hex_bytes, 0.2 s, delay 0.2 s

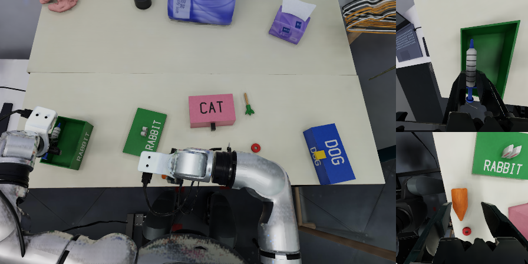R -55 616 70, -23 97 8, 14 -5 99, 55. L -400 615 144, -19 94 30, 95 25 -19, 16. Camera 691, 3 96 27, 100 -3 0

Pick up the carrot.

8157D28358297EA7DB52B809806801800800800FFF
